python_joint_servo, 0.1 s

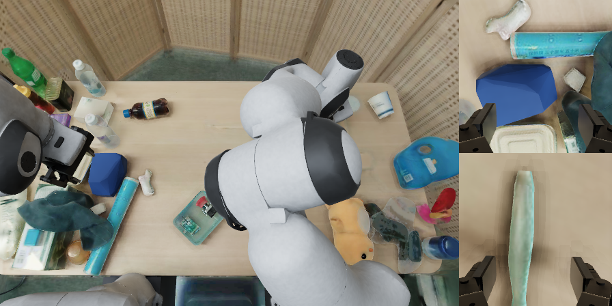R joints -132 -46 124 -119 56 133 65, 561 -321 37, 0 1 -100, -44 90 1, 58. L joints 2 -36 12 -159 9 122 70, 325 333 245, -1 0 -100, -95 30 1, 63. Camera 114 -36 884, 36 0 -93, 1 -100 0
right.servo_j([-2.304, -0.806, 2.164, -2.084, 0.986, 2.326, 1.136])
right.gripper.move(0.058)
left.servo_j([0.034, -0.633, 0.213, -2.767, 0.154, 2.130, 1.220])
left.gripper.move(0.063)

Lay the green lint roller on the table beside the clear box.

right.servo_j([-2.329, -0.847, 2.180, -2.050, 1.001, 2.328, 1.125])
